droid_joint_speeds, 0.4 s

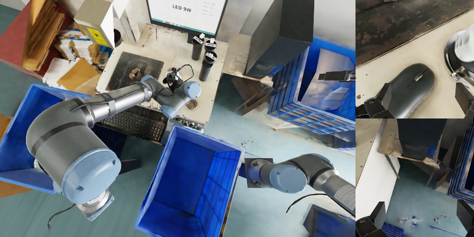R joints -73 -53 -113 -77 82 15, 366 -543 421, 48 -1 -88, -2 -100 1, 87. L joints -132 -123 -96 -48 125 -87, 491 59 61, 40 40 -82, 70 -71 -1, 82. Camera 102 0 868, 24 0 -97, 0 -100 0

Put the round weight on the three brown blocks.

[0.00, 0.00, 0.00, 0.00, 0.00, 0.00, 0.00, -0.09, -0.03, 0.06, -0.06, 0.02, -0.08, 0.06]
